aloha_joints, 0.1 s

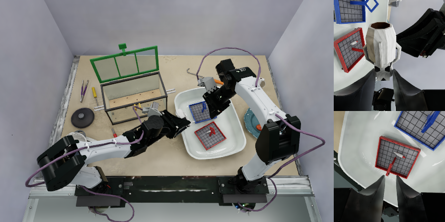R joints 15 95 83 -70 -22 -24, 273 -178 157, 2 38 -92, 66 -70 -27, 18. L joints -58 80 36 25 -9 -89, 220 -59 174, 63 -70 -33, 17 -29 94, 28. Camera -150 22 976, 47 0 -88, -1 -100 0
[-1.012, 1.399, 0.627, 0.433, -0.152, -1.556, 0.32, 0.266, 1.662, 1.450, -1.224, -0.379, -0.426, 0.20]

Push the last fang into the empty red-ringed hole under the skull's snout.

[-1.012, 1.399, 0.627, 0.433, -0.152, -1.556, 0.00, 0.259, 1.592, 1.329, -1.056, -0.271, -0.006, 0.21]
